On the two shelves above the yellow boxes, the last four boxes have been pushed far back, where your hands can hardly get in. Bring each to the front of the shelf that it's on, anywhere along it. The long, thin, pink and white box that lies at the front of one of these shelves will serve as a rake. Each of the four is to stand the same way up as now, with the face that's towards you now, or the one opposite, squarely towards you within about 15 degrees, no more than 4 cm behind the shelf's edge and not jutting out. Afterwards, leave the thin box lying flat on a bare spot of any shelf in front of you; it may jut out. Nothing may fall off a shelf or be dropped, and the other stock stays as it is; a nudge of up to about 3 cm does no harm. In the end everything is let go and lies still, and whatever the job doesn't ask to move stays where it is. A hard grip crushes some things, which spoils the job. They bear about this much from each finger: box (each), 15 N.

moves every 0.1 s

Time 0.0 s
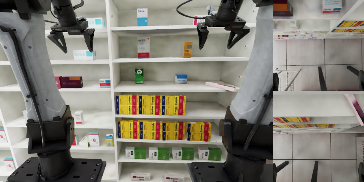C516 R574499385501588547600502495098 L445500390504590544600498495098

R503500508506496496500
R507499515513491493500
R511501519518487489492
R512498521523485485492
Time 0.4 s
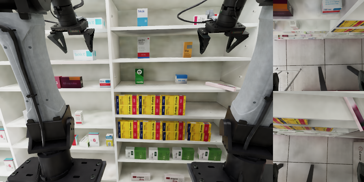C516 R575503386503586552600496501093 L445500390504590544600498495098

R513497522524483482491
R514497523524483480495
R516497523524483478494
R516499522523484477500
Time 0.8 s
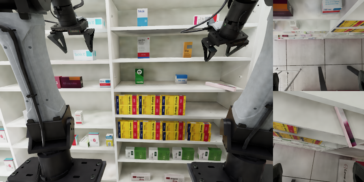C516 R579507389507577564598481512085 L445500390504590544600498495098

R516498521523485475493
R516495521523486473495
R517494521522487472493
R518492520522488471500
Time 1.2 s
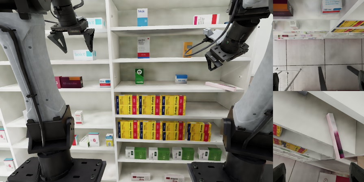C516 R584515392515563576588456520076 L445500390504590544600498495098

R519491519521491470494
R520490517520492469500
R521489516519495468493
R525487514519498466495
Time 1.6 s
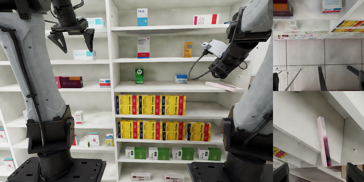C516 R588521394522550584572434520068 L445500390504590544600498495098

R524488513518500466493
R524487512517500465500
R523485512517501465494
R523485511517502465500
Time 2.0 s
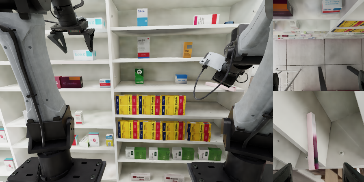C516 R593526396530537588553417516061 L445500390504590544600498495098

R521484510517503465494
R520481508517503465495
R519479507517504464493
R519479505517505464495
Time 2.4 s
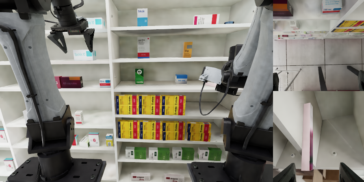C516 R598533399539521590525404511052 L445500390504590544600498495098

R514481505514504472494
R509480503512502480500
R505476503511501486500
R503482501508501490500
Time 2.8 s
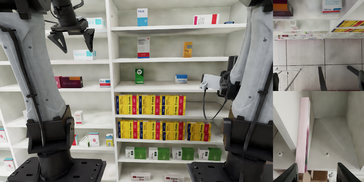C516 R600534401542509590509401506047 L445500390504590544600498495098

R502492500504500493500
R502497500502500495500
R501499500502500496500
R502500500501500497500
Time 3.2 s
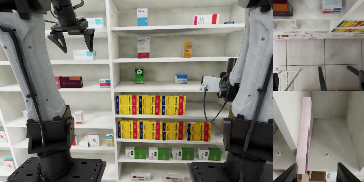C516 R600535401542509590506400507047 L445500390504590544600498495098

R501501500
R501498500502500497500
R501497500502500498500
R501493499503501498500
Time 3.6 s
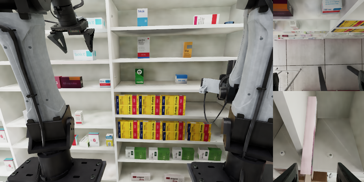C516 R600537401542510590505401509047 L445500390504590544600498495098

R501492499503501498500
R501492499503500498500
R501492499503500498500
R501493500503500498500
R501494499503501498500
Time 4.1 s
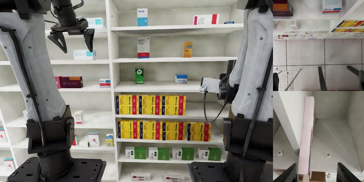C516 R600536401542509590504400508047 L445500390504590544600498495098

R501496499
hold
hold
R500503501
